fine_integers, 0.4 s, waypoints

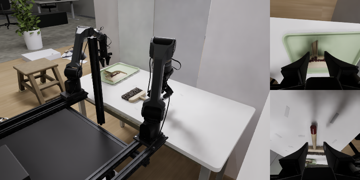R 262 -120 66, 7 37 -93, -100 -1 -8, 46. L 391 475 78, 1 -4 -100, 100 8 1, 44. Camera -579 -717 688, 65 58 -49, 67 -75 0
26215,-11951,6643,-20031,19619,3062,4599,39125,47503,7775,21024,22833,-402,4447

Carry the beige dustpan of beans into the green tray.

26342,-11828,7239,-19993,19573,3023,4582,38945,47613,8134,20949,22946,-489,4584
